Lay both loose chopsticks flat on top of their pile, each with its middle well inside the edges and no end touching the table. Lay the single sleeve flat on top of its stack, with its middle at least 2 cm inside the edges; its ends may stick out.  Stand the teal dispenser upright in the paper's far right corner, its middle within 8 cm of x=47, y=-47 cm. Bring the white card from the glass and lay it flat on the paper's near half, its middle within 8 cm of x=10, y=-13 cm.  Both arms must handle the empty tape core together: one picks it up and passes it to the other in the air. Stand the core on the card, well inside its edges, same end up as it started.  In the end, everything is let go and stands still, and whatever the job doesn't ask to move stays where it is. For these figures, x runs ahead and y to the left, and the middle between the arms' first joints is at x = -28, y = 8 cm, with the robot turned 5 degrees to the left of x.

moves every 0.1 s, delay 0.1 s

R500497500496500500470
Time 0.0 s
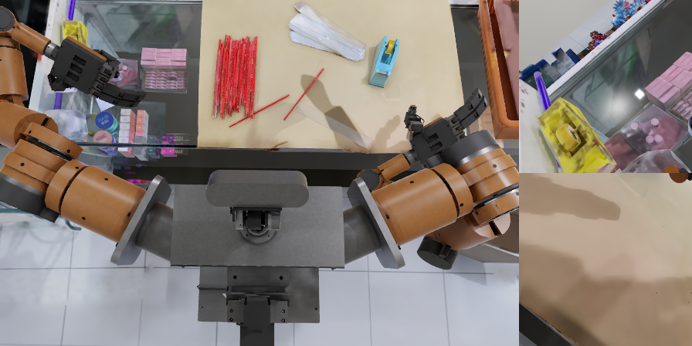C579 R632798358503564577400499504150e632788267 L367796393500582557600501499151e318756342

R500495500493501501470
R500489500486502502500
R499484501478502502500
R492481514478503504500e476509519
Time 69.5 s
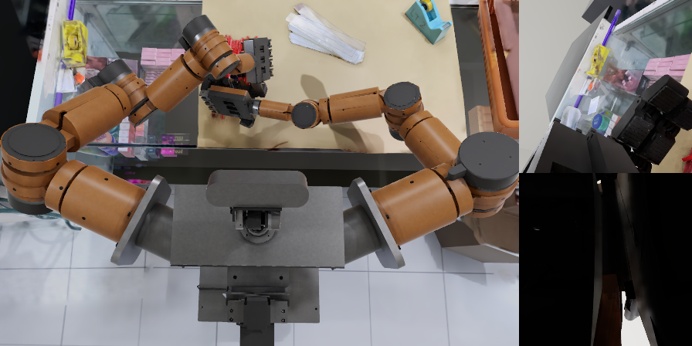C579 R470794388522531593587536467056e592754348 L472796390416555499522535591027e412751346

hold
R500500500500500500483
R500500500500500500483
hold
hold
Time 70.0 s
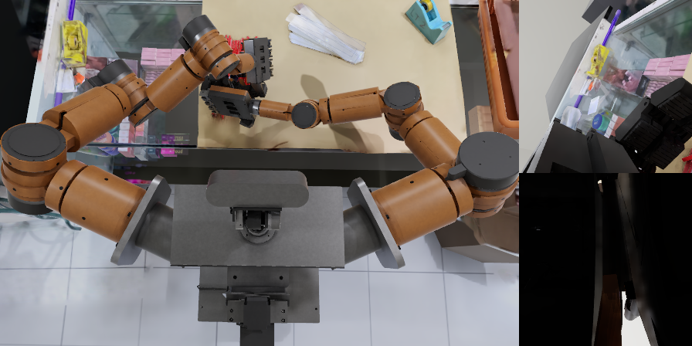C579 R470794388522531593587536467039e592754348 L472796390416555499522535591027e412751346

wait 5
R500500500500500500488
R500500500500500500488
hold
hold
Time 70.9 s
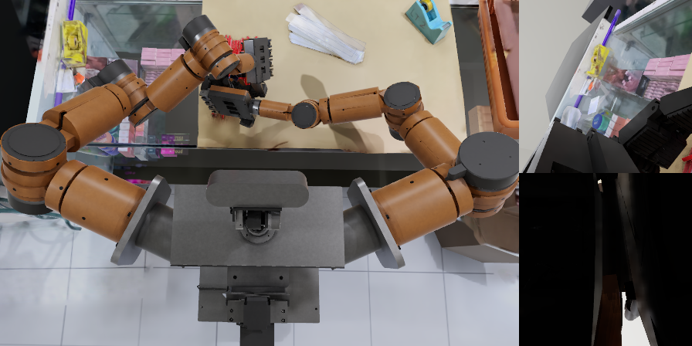C579 R470794388522531593587536467027e592754348 L472796390416555499522535591027e412751346

hold
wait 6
R500500500500500500520
R500500500500500500520
R500500500500500500505
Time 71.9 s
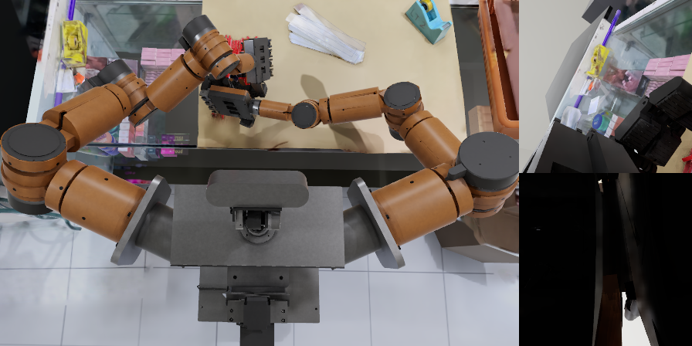C579 R470794388522531593587536467045e592754348 L472796390416555499522535591027e412751346

hold
hold
hold
R500501500
R501503500
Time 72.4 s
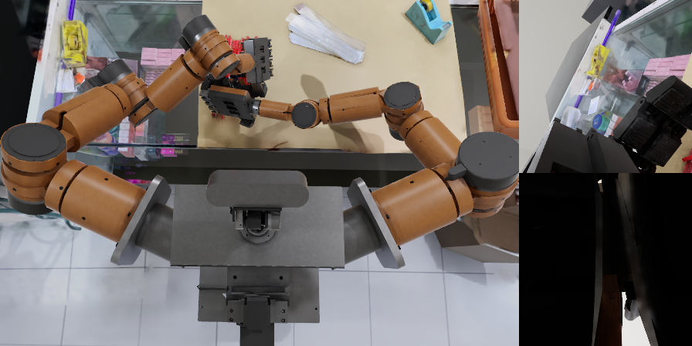C579 R470794388522531593587536467048e592754348 L472796390416555499522535591027e412751346

R502504501
R502505501
R501503501
hold
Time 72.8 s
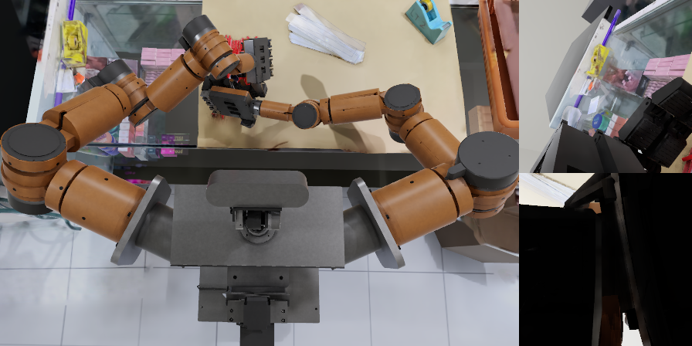C579 R471796388522531593587536468048e592755347 L472796390416555499522535591027e412751346

hold
hold
R500501500500500500489
R500501500500500500489
hold
